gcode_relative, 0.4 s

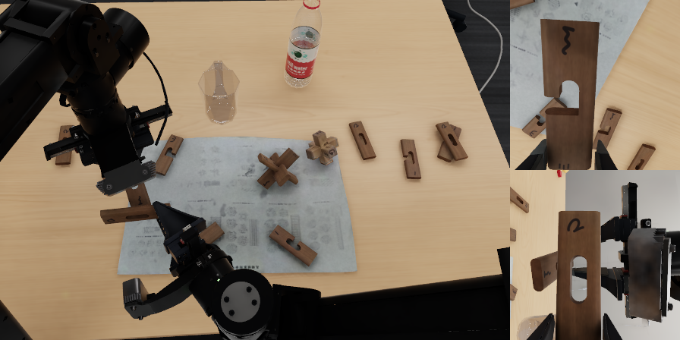R 195 101 204, 80 59 -7, 11 -2 99, 28. L 300 169 176, -6 -3 -100, -38 93 0, 28. Camera -1 4 704, 46 -5 -88, -5 -100 3

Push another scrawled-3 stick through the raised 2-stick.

T1 G91 G1 X5.5 Y3.6 Z-23.3 A-1.1 B0.6 C-1.0 S0.0
T2 G91 G1 X-0.4 Y-0.4 Z0.0 A0.0 B0.0 C0.0 S0.4
